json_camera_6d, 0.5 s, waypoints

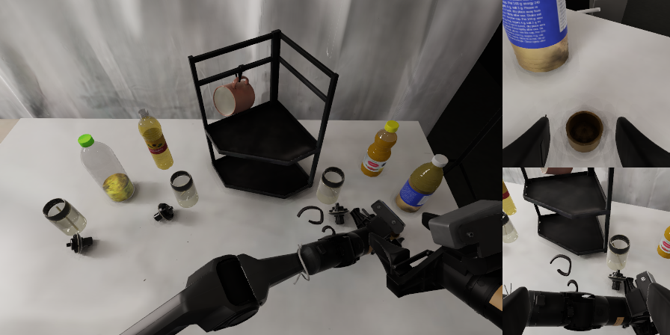R 220 93 411, -29 -30 91, 94 -28 21, 90. L 357 165 728, 80 -3 60, 44 70 -56, 53. Camera 717, -3 -62 -79
{"right": {"position": [0.220, 0.093, 0.411], "rotation": [-0.196, -0.911, -0.363, 0.936, -0.284, 0.209], "gripper": 0.090}, "left": {"position": [0.357, 0.165, 0.728], "rotation": [0.404, -0.716, -0.569, 0.444, 0.697, -0.563], "gripper": 0.053}}

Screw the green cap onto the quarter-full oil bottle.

{"right": {"position": [0.220, 0.093, 0.411], "rotation": [-0.195, -0.911, -0.364, 0.936, -0.284, 0.209], "gripper": 0.091}, "left": {"position": [0.371, 0.171, 0.746], "rotation": [0.415, -0.715, -0.562, 0.443, 0.698, -0.562], "gripper": 0.053}}
